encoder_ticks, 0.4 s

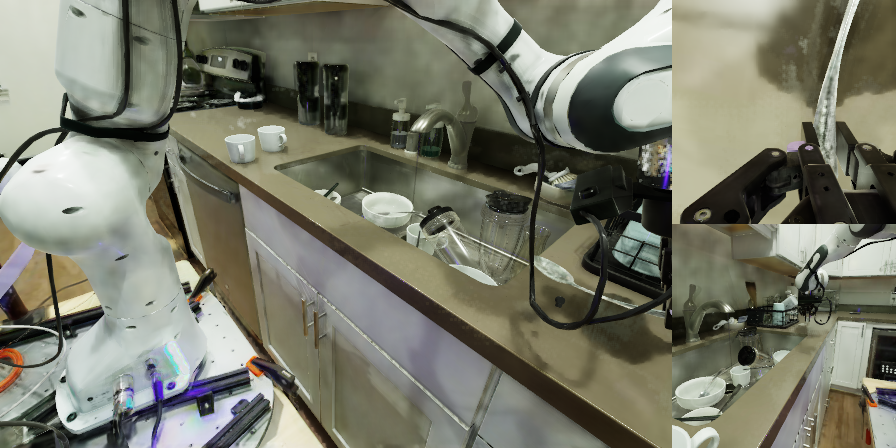R joints -29 24 -19 -101 -2 139 33, 480 -535 55, 6 -29 -95, 97 24 -1, 19. Camera -18 -491 345, 55 66 -50, 77 -64 0
1719,2323,1831,900,2023,3629,2427,19

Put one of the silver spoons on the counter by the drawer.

1702,2369,1840,931,2038,3656,2414,0
